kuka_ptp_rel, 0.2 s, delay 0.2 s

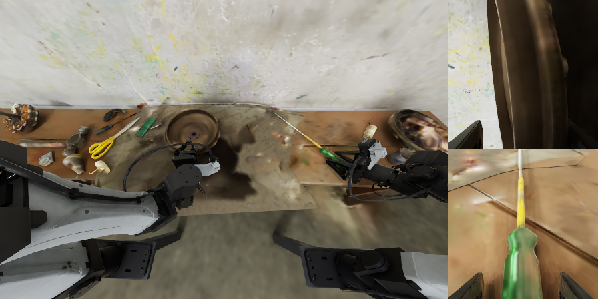R joints -42 107 39 -3 -58 -68, 314 -398 15, 69 53 -50, 60 -80 -1, 56. L joints -50 108 23 58 -52 67, 319 134 54, 96 8 -28, -28 -5 -96, 59. Camera 107 4 451, 47 3 -88, 3 -100 -2

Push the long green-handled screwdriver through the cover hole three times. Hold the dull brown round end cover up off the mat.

L: PTP_REL {A1 -0.01, A2 0.09, A3 0.00, A4 0.27, A5 0.04, A6 0.06}
L: GRIP(60.0)
